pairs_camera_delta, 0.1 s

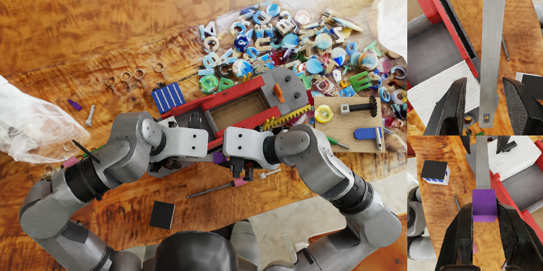R 39 43 681, -71 15 69, 7 -96 28, 20. L -44 42 701, 35 28 90, -6 96 -28, 31. Camera 846, 0 -23 -97

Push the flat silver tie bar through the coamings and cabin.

R: position x=+0 y=+0 z=+0 rotation rx=-0.1 ry=-0.1 rz=-0.2 grip=-20 | L: position x=+1 y=+2 z=+3 rotation rx=+0.0 ry=+0.1 rz=+0.4 grip=-31
